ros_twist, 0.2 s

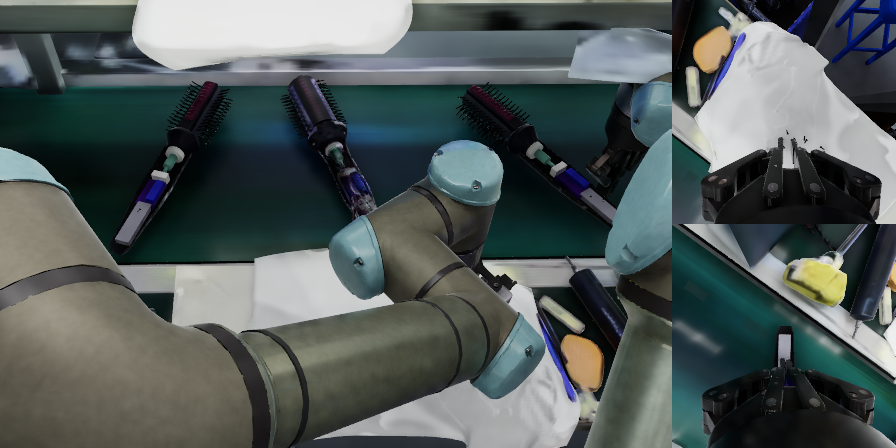R 716 -432 50, 0 0 -100, -55 83 0, 3. L 479 -131 40, 0 0 -100, -64 77 0, 14. Camera -11 23 880, 62 -3 -78, -3 -100 1

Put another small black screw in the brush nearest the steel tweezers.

right_twist: {linear: {x: 0.001, y: 0.001, z: -0.010}, angular: {x: 0.00, y: 0.00, z: 0.00}}
right_gripper: {position: 0.000}
left_twist: {linear: {x: -0.014, y: -0.010, z: -0.012}, angular: {x: 0.00, y: 0.00, z: 0.00}}
left_gripper: {position: 0.014}
